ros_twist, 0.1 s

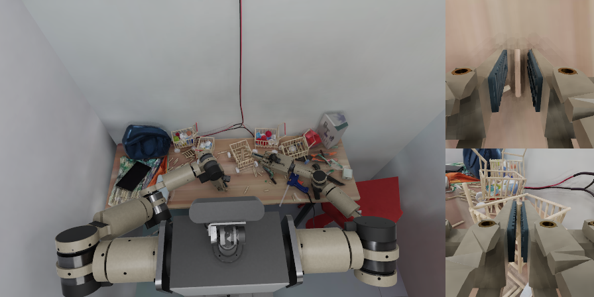R 504 -157 134, 52 82 -24, 85 -52 7, 3. L 392 -5 21, -3 -25 -97, -99 15 0, 17. Camera -147 7 1267, 52 -1 -85, -4 -100 -2

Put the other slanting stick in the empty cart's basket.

right_twist: {linear: {x: 0.000, y: 0.000, z: 0.000}, angular: {x: 0.00, y: 0.00, z: 0.00}}
right_gripper: {position: 0.002}
left_twist: {linear: {x: 0.000, y: 0.000, z: -0.009}, angular: {x: 0.00, y: 0.00, z: 0.00}}
left_gripper: {position: 0.018}
